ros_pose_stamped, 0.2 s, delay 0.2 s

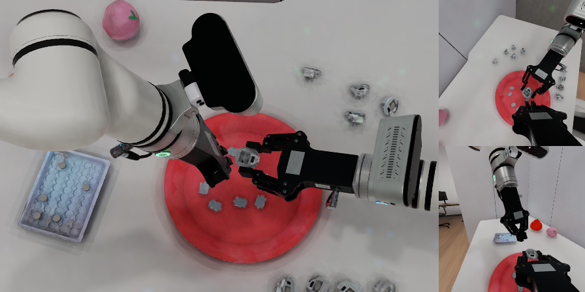R 344 -3 127, 25 91 -34, 96 -26 0, 31. L 335 39 160, 15 -34 -93, -91 -42 0, 9. Camera 109 38 780, 36 1 -93, 2 -100 0
right_pose: {position: {x: 0.3442, y: -0.0030, z: 0.1274}, orientation: {x: -0.652, y: -0.496, z: -0.456, w: 0.349}}
right_gripper: {position: 0.0310}
left_pose: {position: {x: 0.3346, y: 0.0393, z: 0.1596}, orientation: {x: 0.827, y: -0.530, z: 0.159, w: 0.102}}
left_gripper: {position: 0.0094}

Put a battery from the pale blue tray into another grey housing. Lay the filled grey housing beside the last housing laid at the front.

right_pose: {position: {x: 0.3444, y: -0.0030, z: 0.1274}, orientation: {x: -0.651, y: -0.497, z: -0.456, w: 0.348}}
right_gripper: {position: 0.0183}
left_pose: {position: {x: 0.3435, y: 0.0215, z: 0.1529}, orientation: {x: 0.827, y: -0.530, z: 0.159, w: 0.101}}
left_gripper: {position: 0.0000}
